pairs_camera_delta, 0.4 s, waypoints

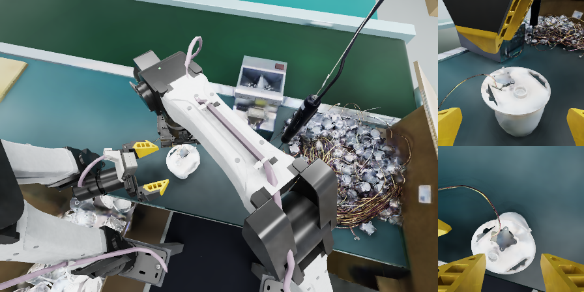R -84 -14 528, -6 33 94, 99 -9 9, 49. L -158 50 549, 91 -28 29, 39 84 -39, 94. Camera 596, -1 -41 -91

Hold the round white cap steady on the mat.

R: position x=+0 y=+0 z=+0 grip=-1 | L: position x=+7 y=+1 z=+8 rotation rx=+1.2 ry=+1.1 rz=-1.0
